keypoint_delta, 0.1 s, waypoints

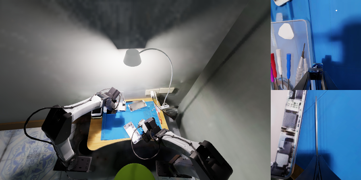R 88 826 261, -34 88 34, 71 0 70, 2. L -129 765 409, 17 96 22, 3 22 -98, 16. Camera 844, 2 78 62, 100 -3 0

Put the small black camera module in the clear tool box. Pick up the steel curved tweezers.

R500500500503500503497500497 L515513556500494530500499499
